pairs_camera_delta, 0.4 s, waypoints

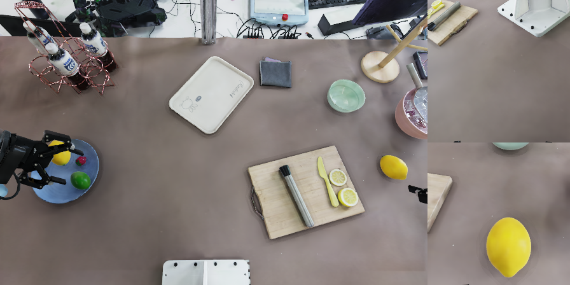R 650 124 743, -23 -11 97, 89 -42 17, 88. L -385 71 651, 61 37 70, -52 85 0, 88. Camera 816, 1 -35 -94

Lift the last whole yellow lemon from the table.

R: position x=-29 y=-35 z=+73 rotation rx=+0.0 ry=+0.5 rz=+1.4 | L: position x=+0 y=+0 z=+0 rotation rx=-0.1 ry=+0.0 rz=+0.0
